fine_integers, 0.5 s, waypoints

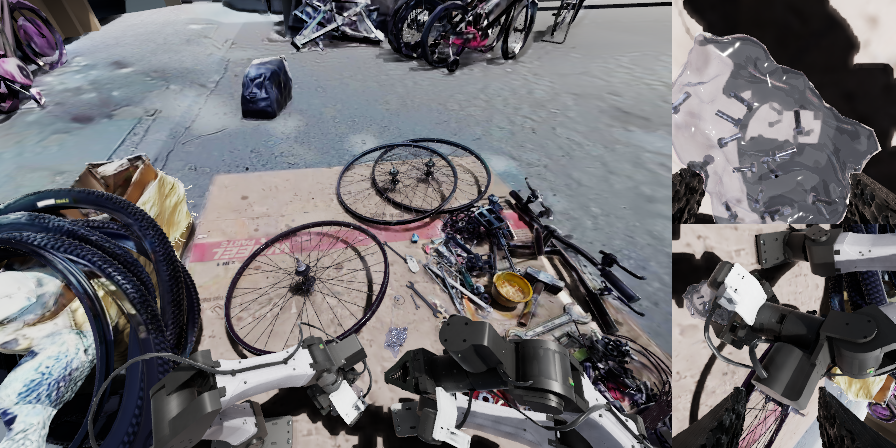R 24 -107 306, 15 73 -67, 7 67 74, 43. L 72 3 52, -6 -18 -98, -59 80 -11, 78. Camera -119 8 894, 69 -5 -72, -9 -100 -2
2427,-10670,30595,1841,27668,12211,4307,7234,299,5213,9230,-28708,2336,7845

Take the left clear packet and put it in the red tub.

2441,-10707,30510,1912,27652,12189,4393,5243,479,20213,12736,-22431,7234,7154
